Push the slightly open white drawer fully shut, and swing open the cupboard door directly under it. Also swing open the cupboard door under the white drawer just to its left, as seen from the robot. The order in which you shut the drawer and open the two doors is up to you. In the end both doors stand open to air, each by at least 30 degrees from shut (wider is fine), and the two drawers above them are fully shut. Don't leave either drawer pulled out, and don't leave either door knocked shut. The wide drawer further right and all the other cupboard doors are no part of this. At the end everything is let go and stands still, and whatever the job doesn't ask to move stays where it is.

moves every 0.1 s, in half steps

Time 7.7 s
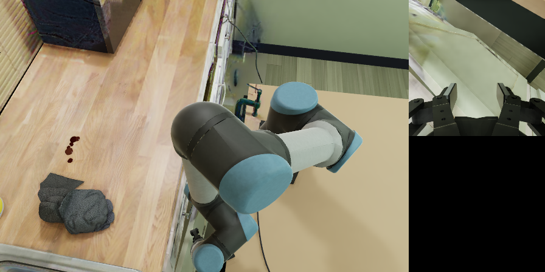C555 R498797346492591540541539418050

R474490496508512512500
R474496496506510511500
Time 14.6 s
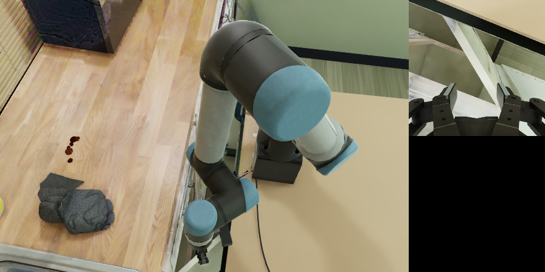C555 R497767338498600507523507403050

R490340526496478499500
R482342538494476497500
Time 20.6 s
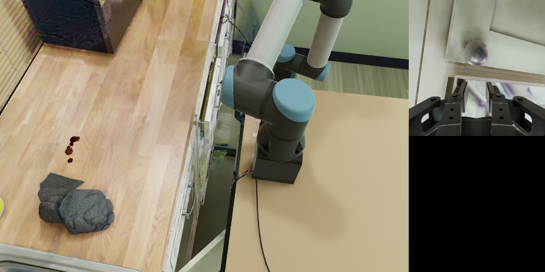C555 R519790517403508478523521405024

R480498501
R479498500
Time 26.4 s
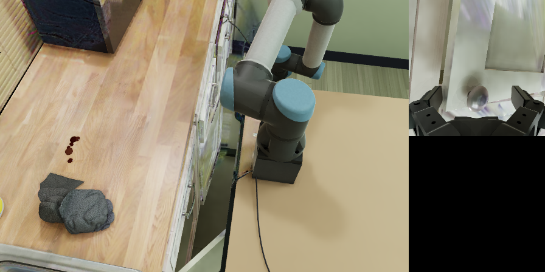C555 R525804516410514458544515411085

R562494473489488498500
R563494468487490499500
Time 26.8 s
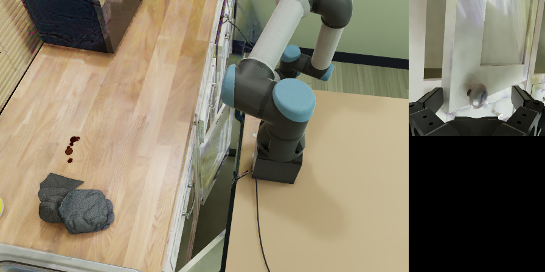C555 R536803512413512452549509413085

R559494467487490502500
R560494466489490501500
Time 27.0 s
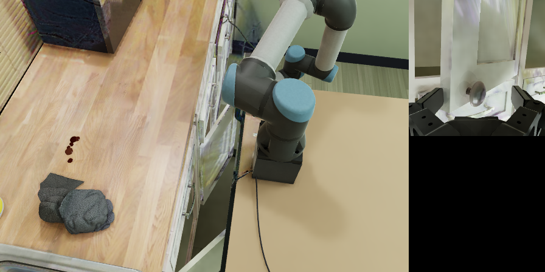C555 R540803510414510450551507414085

R559496464492490500500
R557496463493490502500
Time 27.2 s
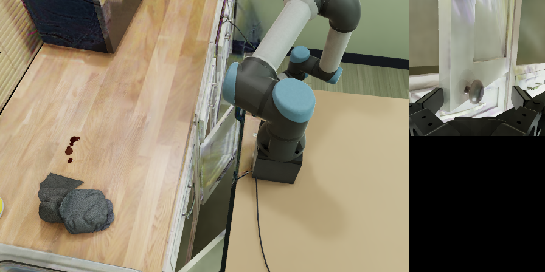C555 R547803506416509447554504416085

R556498464493490502500
R556498462493490502500
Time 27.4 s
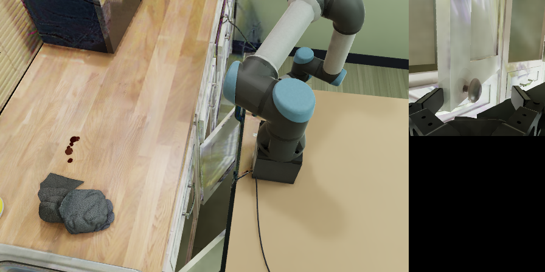C555 R552802503417507444556503417085

R554498460493490502500
R549498461495490503500
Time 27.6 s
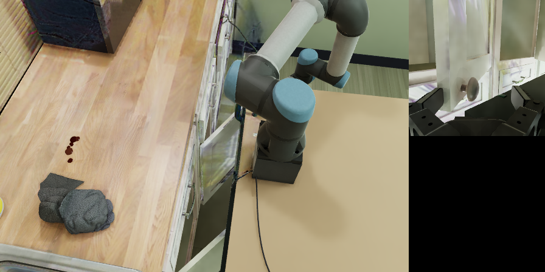C555 R557802500419506441559502419085

R542498465496492502500
R534498471496492502500
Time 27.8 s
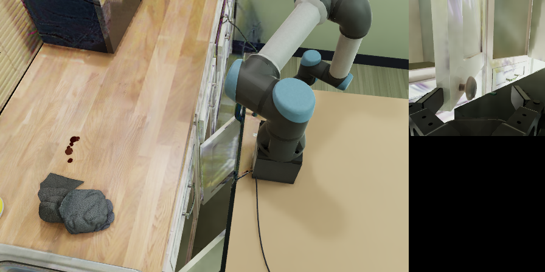C555 R561802497421505439561501421085

R527498476497494500500
R519498482
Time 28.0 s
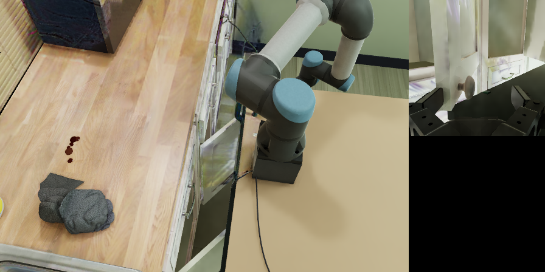C555 R563802495422504438562500422085

R513498485499498501500
R507498493
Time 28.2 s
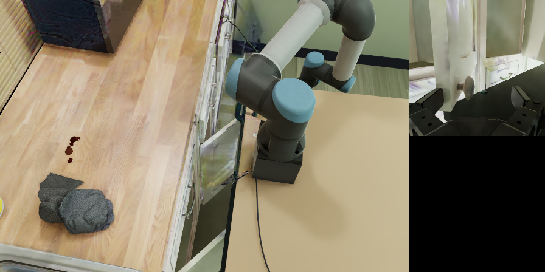C555 R564802494422504437563500422085

R503498497
hold
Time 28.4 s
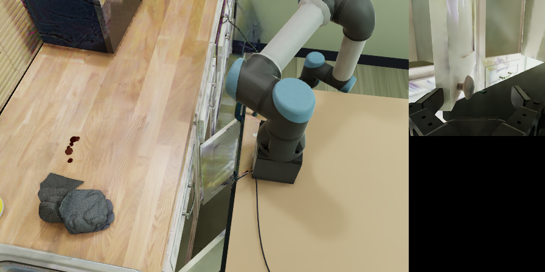C555 R565802494422503437563500422085

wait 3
R506498503
R512498505
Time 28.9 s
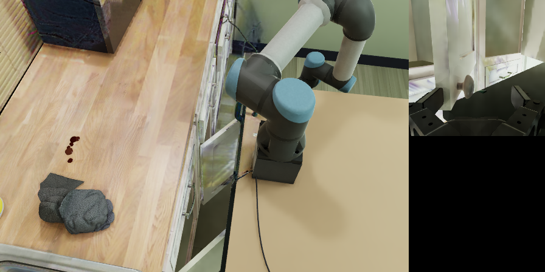C555 R565802494422503437563500422085

R519500515
R524500521
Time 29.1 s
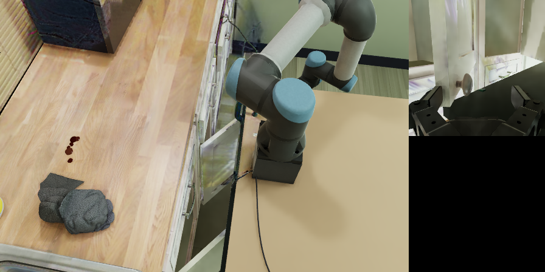C555 R567802495422503437563500422085

R533500529
R537500533
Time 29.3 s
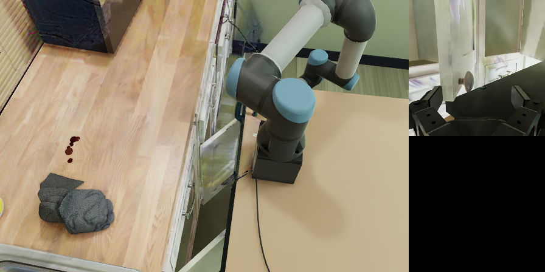C555 R570802498422503437563500422085

R539502535
R536502532
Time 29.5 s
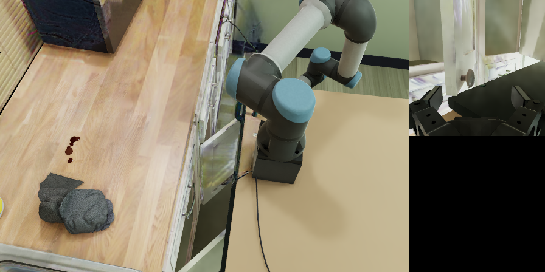C555 R573802501422503437563500422085

R522500520
R510500509
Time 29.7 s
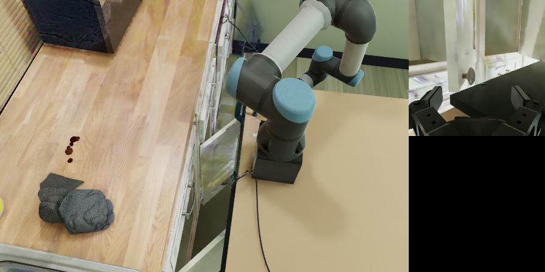C555 R575802503422503437563500422085

hold
hold
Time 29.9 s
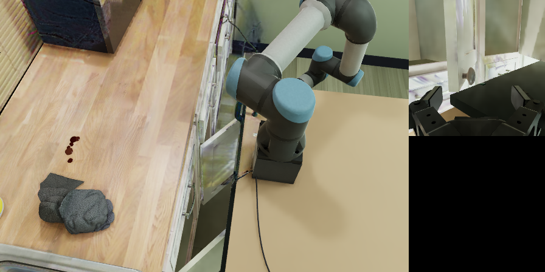C555 R575802503422503437563500422085

hold
hold
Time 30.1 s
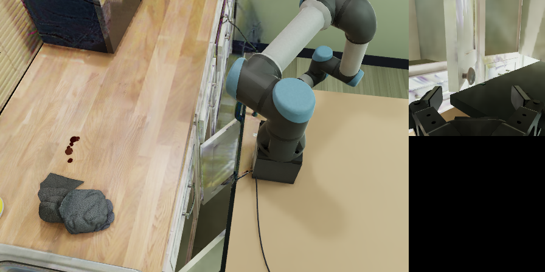C555 R575802503422503437563500422085

hold
hold
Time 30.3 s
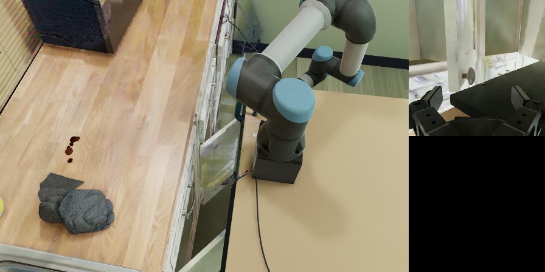C555 R575802503422503437563500422085

hold
hold
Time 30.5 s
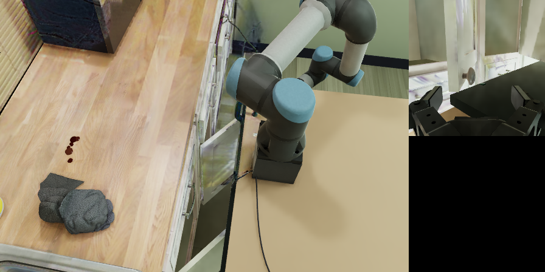C555 R575802503422503437563500422085

hold
hold
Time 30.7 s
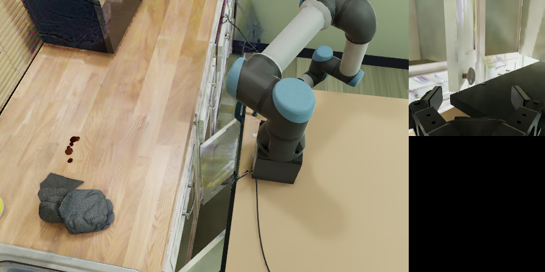C555 R575802503422503437563500422085

hold
hold
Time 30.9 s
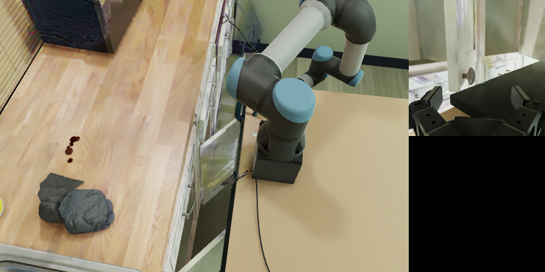C555 R575802503422503437563500422085

done
